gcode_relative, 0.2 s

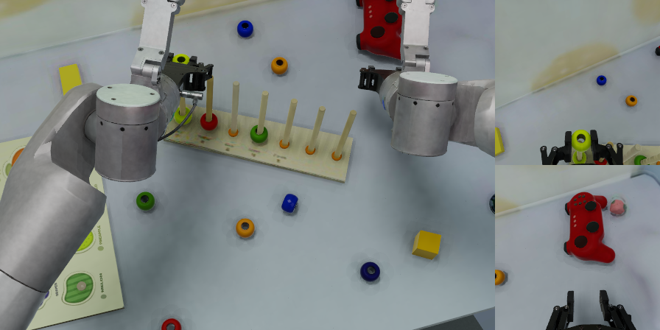R 542 -287 75, 63 -24 -74, -36 -93 0, 33. L 599 0 142, 69 -31 -65, -43 -90 -3, 24. Camera 131 44 842, 39 -12 -91, -28 -96 0

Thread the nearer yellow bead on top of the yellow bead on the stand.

T1 G91 G1 X0.0 Y0.0 Z0.0 A0.0 B0.0 C0.0 S32.3
T2 G91 G1 X-0.3 Y0.3 Z-2.4 A0.0 B0.0 C0.0 S18.2
